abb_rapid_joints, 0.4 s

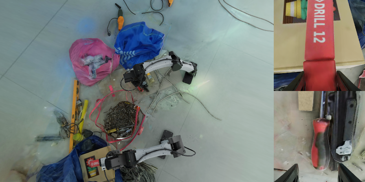R joints 39 135 129 -84 3 68, 357 -28 93, 3 -4 -100, -49 -87 2, 49. L joints 37 84 71 -43 2 -1, 304 538 176, 46 31 -83, 61 -79 4, 39. Camera 195 372 1281, 11 -27 -96, -92 -39 0
T_ROB_R: MoveAbsJ [39.4,134.6,129.1,-84.4,2.8,68.4], vmax, fine, tool0;
T_ROB_R: g_MoveTo 49.5;
T_ROB_L: MoveAbsJ [37.3,84.1,71.0,-43.2,1.7,-1.1], vmax, fine, tool0;
T_ROB_L: g_MoveTo 39.0;

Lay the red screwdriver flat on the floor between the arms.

T_ROB_R: MoveAbsJ [38.9,135.9,128.5,-84.8,3.7,68.9], vmax, fine, tool0;
T_ROB_R: g_MoveTo 47.9;
T_ROB_L: MoveAbsJ [38.2,91.7,75.6,-37.3,-1.7,-2.2], vmax, fine, tool0;
T_ROB_L: g_MoveTo 0.0;
